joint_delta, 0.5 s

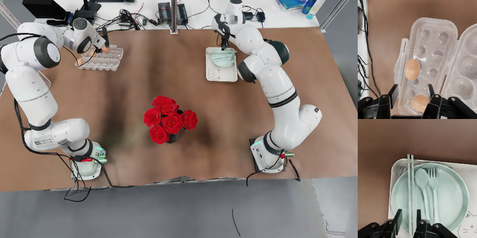R joints 39 58 -39 -70 35 116 88, 733 -347 81, 0 -1 -100, -100 0 0, 30. L joints 13 34 -14 -107 38 163 51, 736 521 106, 42 7 -90, -89 -13 -43, 55. Camera -301 24 1160, 40 -3 -91, -4 -100 1

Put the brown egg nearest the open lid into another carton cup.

R502492503491499502499501 L524532476528498520553499
